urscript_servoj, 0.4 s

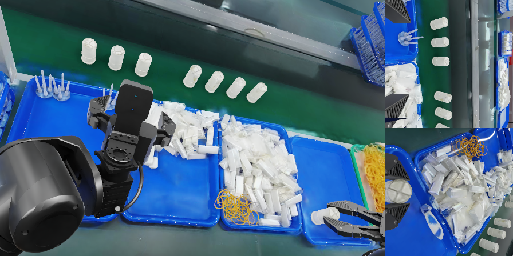R joints 54 -20 -53 -111 -11 0 80, 188 -457 59, 48 52 -70, 74 -68 0, 38. L joints -19 47 -32 -137 81 46 56, 459 78 170, 78 -26 -57, -32 -95 0, 108. Camera 149 212 704, 40 -39 -83, -18 -92 35
servoj([0.9357, -0.3507, -0.9289, -1.9415, -0.1875, 0.0038, 1.3892]) # right
rq_move(166) # right
servoj([-0.3229, 0.8209, -0.5591, -2.3908, 1.4119, 0.7951, 0.9732]) # left
rq_move(0) # left

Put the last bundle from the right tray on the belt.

servoj([0.9457, -0.3500, -0.9519, -1.9709, -0.2012, 0.0321, 1.4002]) # right
rq_move(255) # right
